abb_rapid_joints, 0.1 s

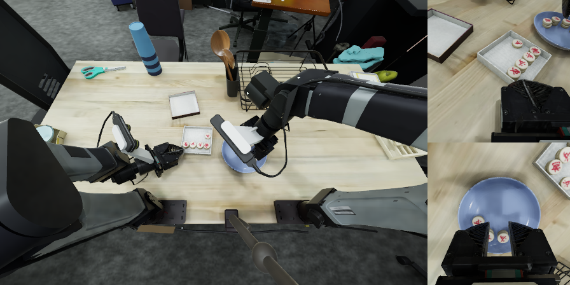R joints 35 89 62 -60 -14 -93, 200 -54 67, -10 22 -97, 79 61 6, 34. L joints 36 86 16 -26 68 88, 206 180 31, 52 -77 -37, -79 -60 13, 0. Camera 21 65 525, 40 -1 -92, 0 -100 2
T_ROB_R: MoveAbsJ [34.7,89.5,61.6,-59.5,-13.9,-93.3], vmax, fine, tool0;
T_ROB_R: g_MoveTo 34.1;
T_ROB_L: MoveAbsJ [36.2,86.0,15.7,-25.5,68.4,88.0], vmax, fine, tool0;
T_ROB_L: g_MoveTo 0.0;

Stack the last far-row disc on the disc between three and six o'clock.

T_ROB_R: MoveAbsJ [41.1,101.8,75.2,-55.4,-12.8,-63.3], vmax, fine, tool0;
T_ROB_R: g_MoveTo 33.5;
T_ROB_L: MoveAbsJ [36.5,86.1,15.5,-25.8,67.0,88.4], vmax, fine, tool0;
